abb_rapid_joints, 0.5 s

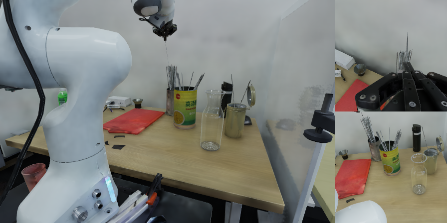R joints 34 1 -20 -116 68 168 97, 709 154 478, 77 41 -50, 52 -85 11, 2. Camera -218 -335 386, 85 43 -31, 45 -89 0
MoveAbsJ [34.1,1.2,-20.1,-115.6,68.1,167.6,97.5], vmax, fine, tool0;
g_MoveTo 2.3;

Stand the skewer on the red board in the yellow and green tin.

MoveAbsJ [30.7,-2.5,-21.8,-115.9,90.7,166.2,77.5], vmax, fine, tool0;
g_MoveTo 0.0;
